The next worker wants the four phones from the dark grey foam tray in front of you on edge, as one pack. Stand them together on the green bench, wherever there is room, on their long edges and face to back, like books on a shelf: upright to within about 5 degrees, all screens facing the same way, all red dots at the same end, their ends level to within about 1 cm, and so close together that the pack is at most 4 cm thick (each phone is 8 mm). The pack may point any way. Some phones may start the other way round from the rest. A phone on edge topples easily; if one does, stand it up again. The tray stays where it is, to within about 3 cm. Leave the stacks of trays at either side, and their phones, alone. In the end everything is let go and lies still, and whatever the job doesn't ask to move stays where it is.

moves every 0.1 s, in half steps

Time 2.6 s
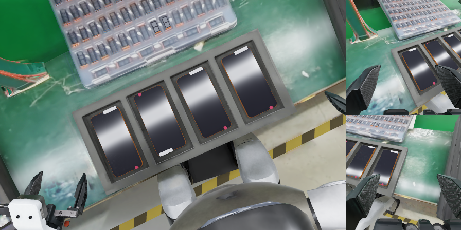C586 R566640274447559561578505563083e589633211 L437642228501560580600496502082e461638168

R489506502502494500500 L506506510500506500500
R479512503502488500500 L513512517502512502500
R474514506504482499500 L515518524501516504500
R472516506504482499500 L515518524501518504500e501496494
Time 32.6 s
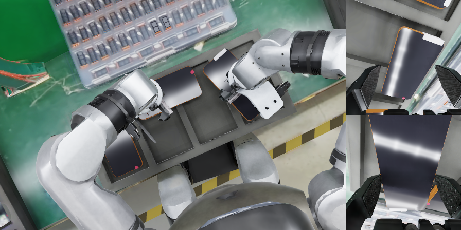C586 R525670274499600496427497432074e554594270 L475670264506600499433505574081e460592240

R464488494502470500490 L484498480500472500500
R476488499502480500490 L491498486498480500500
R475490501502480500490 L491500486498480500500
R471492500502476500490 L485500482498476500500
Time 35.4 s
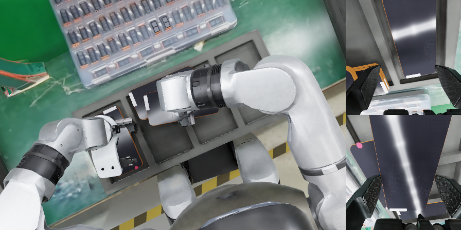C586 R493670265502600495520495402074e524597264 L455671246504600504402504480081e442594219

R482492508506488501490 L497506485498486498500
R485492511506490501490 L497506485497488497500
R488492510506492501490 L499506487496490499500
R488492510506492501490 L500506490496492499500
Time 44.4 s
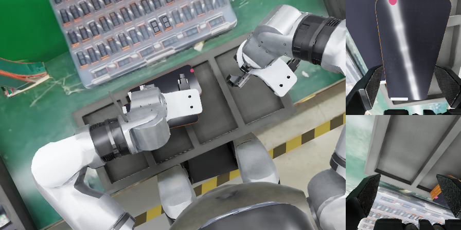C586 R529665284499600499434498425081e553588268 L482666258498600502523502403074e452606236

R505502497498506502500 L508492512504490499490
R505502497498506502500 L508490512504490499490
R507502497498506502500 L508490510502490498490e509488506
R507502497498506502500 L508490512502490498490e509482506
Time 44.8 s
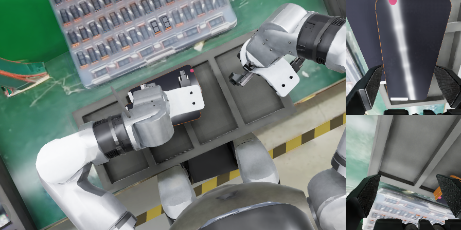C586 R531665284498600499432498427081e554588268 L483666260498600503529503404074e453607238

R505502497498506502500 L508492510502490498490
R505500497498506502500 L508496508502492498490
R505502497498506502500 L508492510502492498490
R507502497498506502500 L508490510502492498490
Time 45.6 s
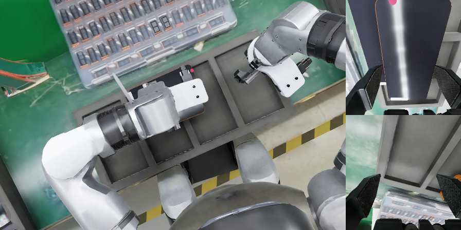C586 R534665285498600499426498432081e557588267 L485666261497600502538503407074e456605240

L505492507
L505492507
L503492507
L503492507
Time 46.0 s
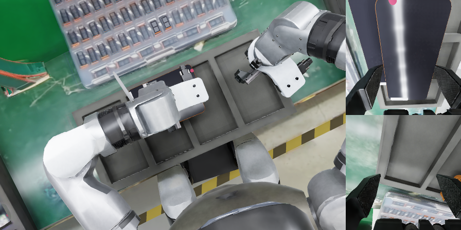C586 R534665284498600498426497433081e557588267 L485666261497600502539503408074e456605240

L503492507
L503492507
L501494504
L502496502
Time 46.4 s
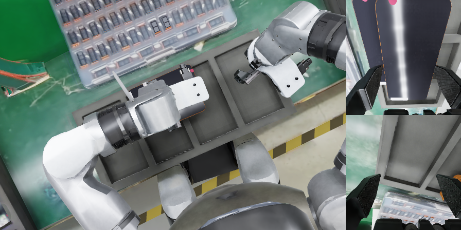C586 R534665284498600498426497433081e557588267 L485665261498600503539503408074e456604240

hold
hold
hold
hold
L497504512
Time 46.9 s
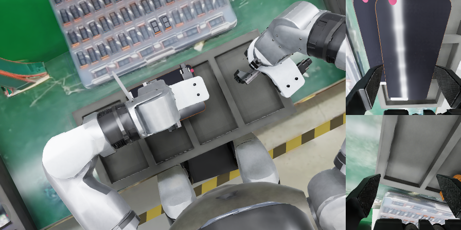C586 R534665284498600498426497433081e557588267 L486665261498600502539503408074e456604240

L493506523502500500490
L488510534503498503490
L488508528505498505490
L490508526
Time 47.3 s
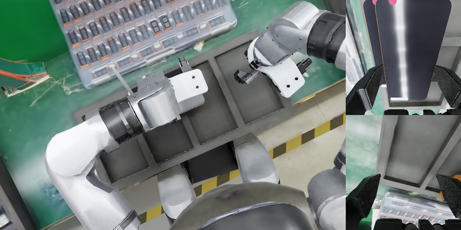C586 R534665284498600498426497433081e557588267 L485666265498600503540504408074e457603241

L487508530e513488507
L486510536e515490507
L488508528
L491514514
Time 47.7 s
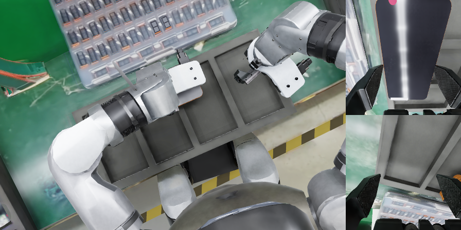C586 R534665284498600498426497433081e557588267 L484667270497600503540504408074e459602242

L494514509
L494516507
L493518505
L493516505
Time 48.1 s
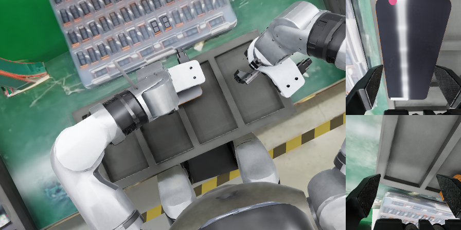C586 R534665284498600498426497433081e557588267 L484670270498600503540504408074e460604242

L495514503
L495510503
L495506503
L493504503503500505514
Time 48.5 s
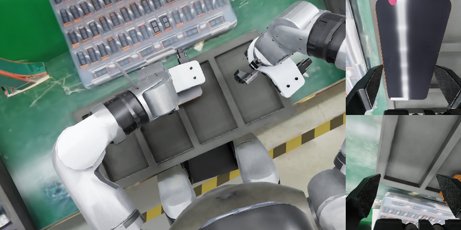C586 R534665284498600498426497433081e557588267 L484671270497600504540504408074e460604242

L493504503501500504509
L496504501502500502508
L498504500
L498504500
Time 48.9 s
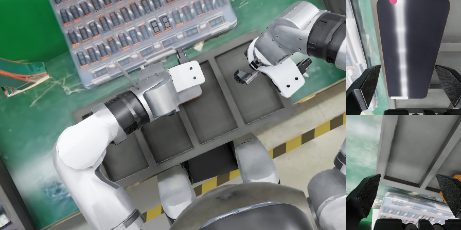C586 R534665284498600498426497433081e557588267 L483671270496600504540505408081e460604242

hold
hold
L500486500
L498470498
L499466494515504499500
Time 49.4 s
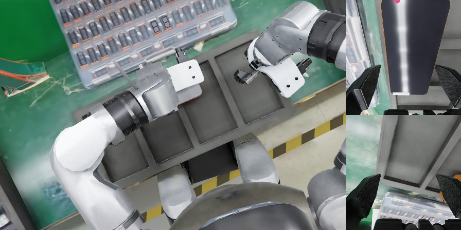C586 R534665284498600498426497433081e557588267 L482668271495600507539508408081e459604242

L501472486527508498500
L507480479535512498500
L509484477537516498500
L509486479539516499500
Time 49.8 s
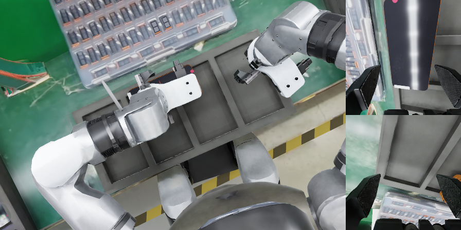C586 R534665284498600498426497433081e557588267 L481665268496596528535528410081e451605236

L508488481541516499500
L508492481539516499500
L508494481539516499500e473512465
L508496483542516497500e475510464
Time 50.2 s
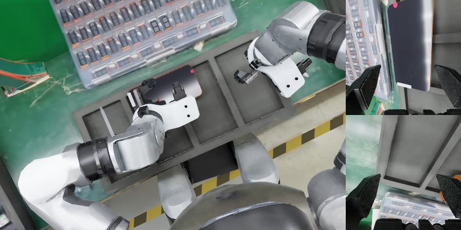C586 R534665284498600498426497433081e557588267 L481664266499585552528550418081e446609229

L509500479540516497500
L507502477539516499500
L508496483539516499500
L507496487527512500500
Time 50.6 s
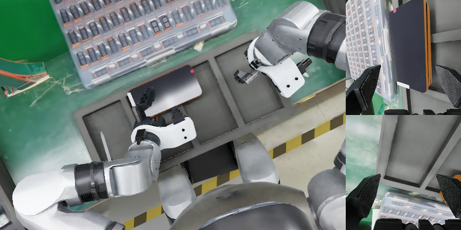C586 R534665284498600498426497433081e557588267 L481664263504572570522567429081e442612223

L507496489525512499500
L505500487527510500500
L505502485525510497500
L508502481523510497500
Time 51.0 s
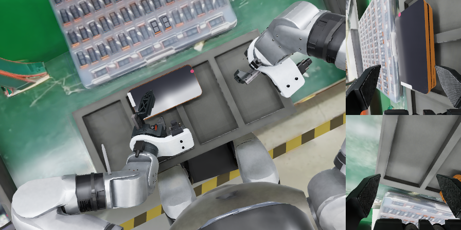C586 R534665284498600498426497433081e557588267 L480663262508559580519578441081e440613220

L506502481521510499500
L506504481519510498500
L506502483517508498500
L504502482517508498500
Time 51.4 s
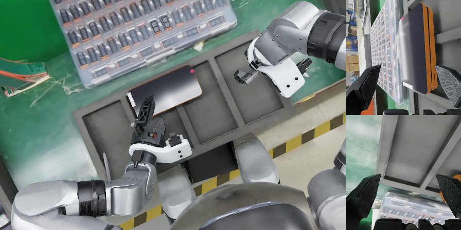C586 R534665284498600498426497433081e557588267 L481663261512548587517585451081e440614218

L504504482517508498500
L504504482517508498500
L504504482517508498500
L504502482516508500500
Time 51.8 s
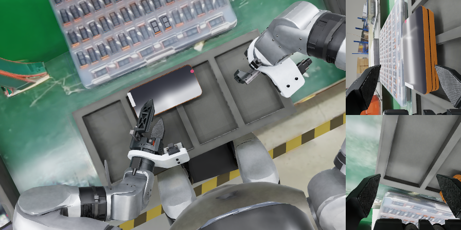C586 R534665284498600498426497433081e557588267 L480663259515537592515591461081e439616216

L504502482518508500500
L504504482519508498500
L504504480517508498500
L505504485509506498500
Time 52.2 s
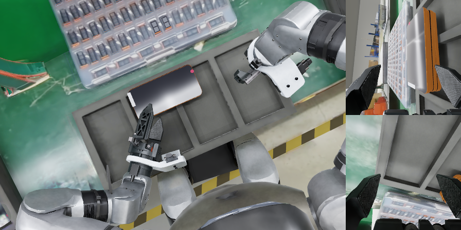C586 R534665284498600498426497433081e557588267 L480663258518525595513595472081e439618215

L507504487
L507506489
L505506489
L505506489
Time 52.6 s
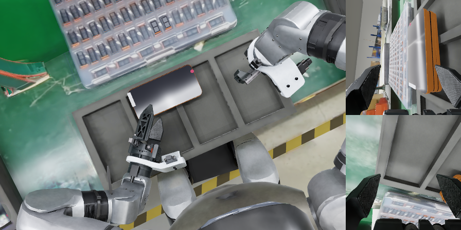C586 R534665284498600498426497433081e557588267 L480663258519524595513596474081e439618214

L505506489
L504504491
L503502495
L501502496
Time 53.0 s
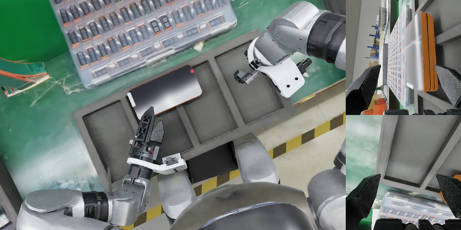C586 R534665284498600498426497433081e557588267 L481663257520525595514595472081e439619214

hold
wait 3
L502510502
L501518506502498500500
L500524510
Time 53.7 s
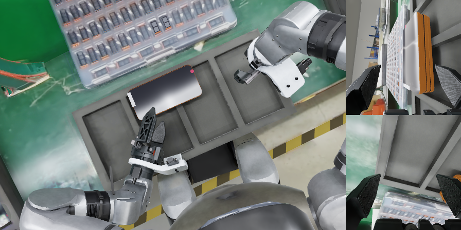C586 R534665284498600498426497433081e557588267 L481665256520525595514595472081e440620215

L497524512503494503500
L497526512502494502500
L497526512501494504500
L497516522501494504500
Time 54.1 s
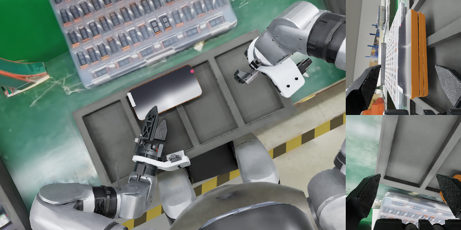C586 R534665284498600498426497433081e557588267 L482669258518524595514595474081e442625216

L500510529
L499504533
L501504533
L503502533
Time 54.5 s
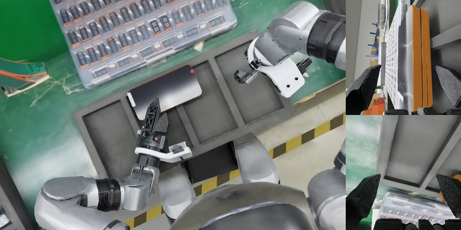C586 R534665284498600498426497433081e557588267 L483670263517524596514596474081e443626218

L503502533
L502500535
L502500535
L501500525
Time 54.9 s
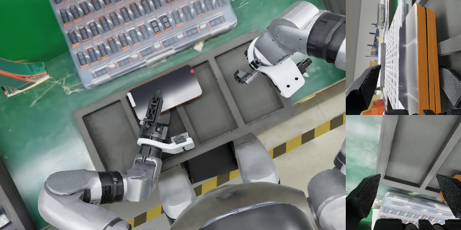C586 R534665284498600498426497433081e557588267 L484671267517524596513595474081e444626221

L498500516
L498498510502500500460
L498498508502500500460e499502496
L498494508504500499460
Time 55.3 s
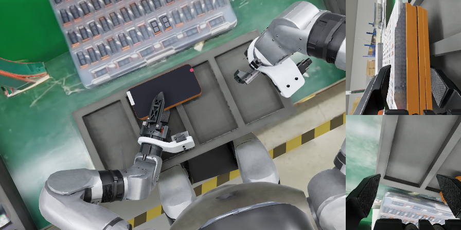C586 R534665284498600498426497433081e557588267 L484673267517527595514595470044e444626221

L497486512508498500460
L499484514508500502462
L502488509504500499465
L503492505502500498466
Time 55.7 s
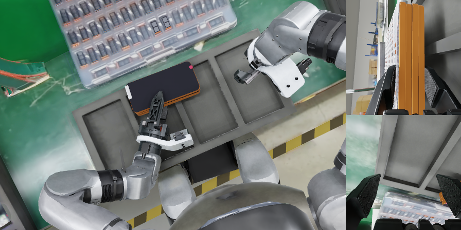C586 R534665284498600498426497433081e557588267 L483672268516525596513595473034e444626220

L503496503502500498467
L504496501500500498467
L504480499
L505464497
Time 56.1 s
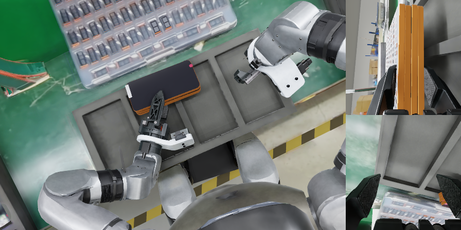C586 R534665284498600498426497433081e557588267 L484670268516525595513595472032e444625220

L503452497
L500444500
L492440500500490490490
L487442495491482477490
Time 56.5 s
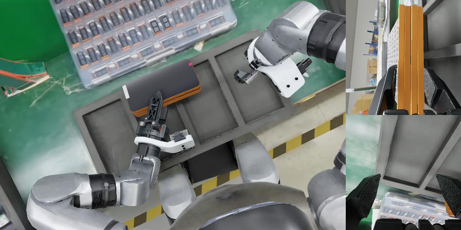C586 R534665284498600498426497433081e557588267 L483662267514528595517594470032e441620219

L477452491486474470490
L473454492487474468490
L473466492488478471490
L473478492488480473490
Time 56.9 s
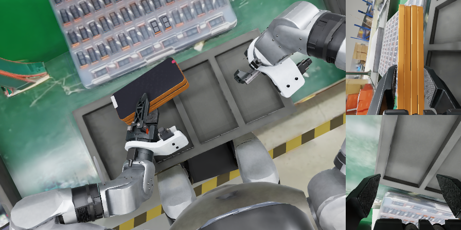C586 R534665284498600498426497433081e557588267 L477657265504537593536586464032e438614212

L477484493491482475490
L477486493493484476490
L473488494493484478490
L471492493492484480490
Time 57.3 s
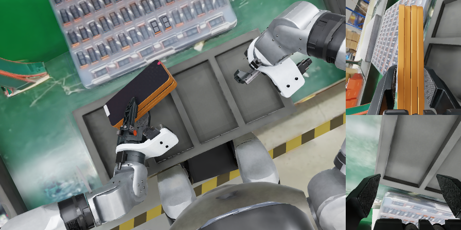C586 R534665284498600498426497433081e557588267 L472656263499543590550578463032e437610206

L480492496494488482490
L478492497496488483490
L474492496496488483490
L468492495496484483490
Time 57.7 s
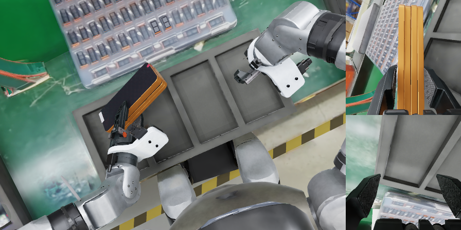C586 R534665284498600498426497433081e557588267 L467656261496548587560571463032e437606201

L470492495496486483490
L472494496494486482490
L468494495494486482490
L466494495494486482490
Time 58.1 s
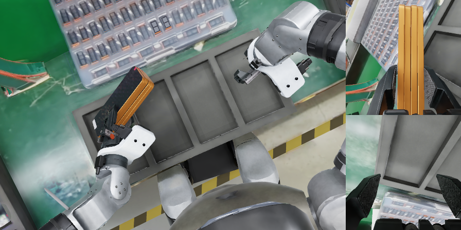C586 R534665284498600498426497433081e557588267 L462656259494554584568563464032e438602196

L466492495496486483490
L478492499499488485490
L478492499499488487490
L474492498497488485490
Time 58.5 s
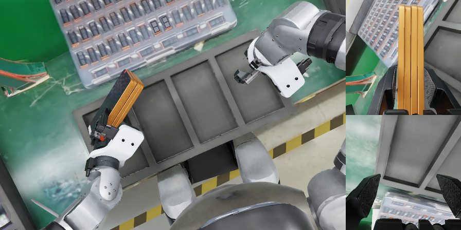C586 R534665284498600498426497433081e557588267 L458656258493558581575557466032e439599192

L464492496495486485490
L462492496495486485490
L470492497497488485490
L470490497499488485490
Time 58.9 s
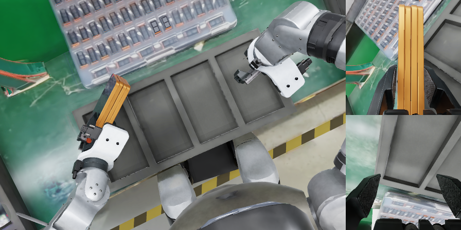C586 R534665284498600498426497433081e557588267 L452657256491563577581550469032e441597188

L466490496499486485490
L464490496497486485490
L462490498497486485490
L464490498498486483490
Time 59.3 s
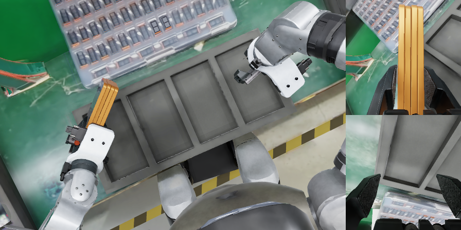C586 R534665284498600498426497433081e557588267 L447657254491567573586542472032e442596186

L462490498499486485490
L462490498499486485490
L460490497499486485490
L460488497499486485490
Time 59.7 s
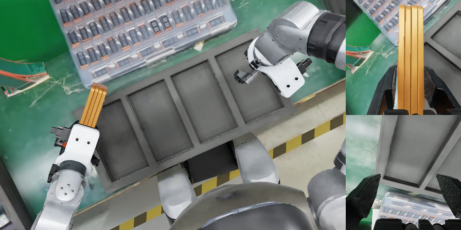C586 R534665284498600498426497433081e557588267 L442658252492571570590534475032e443595185

L458486497499484485490
L467486501500488490490
L466488498500488490490
L464492498501488488490
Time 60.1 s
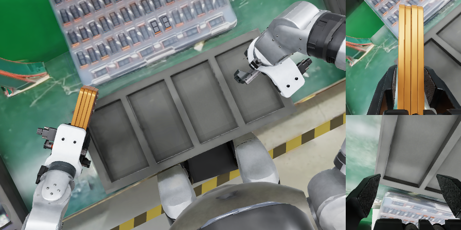C586 R534665284498600498426497433081e557588267 L438658250493575566593528478032e443595184

L458492497501484488490
L456490496501484488490
L458492495499486487490
L462492498501488488490
